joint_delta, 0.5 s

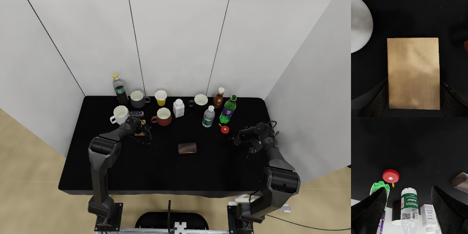R joints -9 96 -62 25 48 116, 359 -302 134, 30 27 -91, -63 77 2, 64. L joints -15 118 -73 12 30 -27, 438 223 24, 32 2 -95, 7 -100 0, 64. Camera -98 15 1064, 52 0 -85, 3 -100 2

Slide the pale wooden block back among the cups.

R500500500500500500501 L503508482508513489493
